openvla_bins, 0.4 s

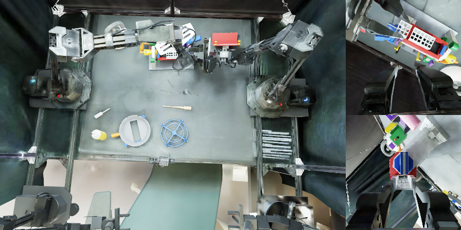R 58 -269 967, -98 -9 19, 4 82 57, 31. L 17 -303 885, 12 -19 97, -85 48 20, 29. Camera 1016, 0 -18 -98

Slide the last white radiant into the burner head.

119 128 128 127 127 128 0 128 128 128 128 128 128 115
